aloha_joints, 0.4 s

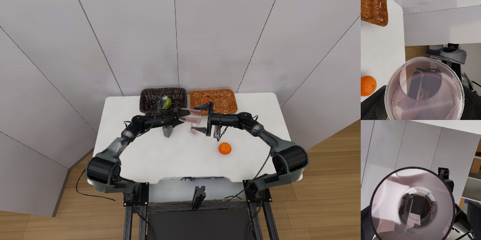R joints 20 85 -50 94 54 47, 282 -17 300, 21 95 -22, -95 15 -26, 93. L joints -18 83 -49 -93 51 30, 289 31 309, 30 -92 -26, -3 -28 96, 65. Camera -174 42 1078, 50 1 -87, -2 -100 -3
[-0.315, 1.443, -0.864, -1.620, 0.889, 0.524, 0.65, 0.351, 1.475, -0.879, 1.632, 0.938, 0.823, 0.93]

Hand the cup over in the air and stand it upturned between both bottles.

[-0.317, 1.439, -0.862, -1.622, 0.896, 0.530, 0.50, 0.339, 1.475, -0.876, 1.633, 0.941, 0.820, 1.00]
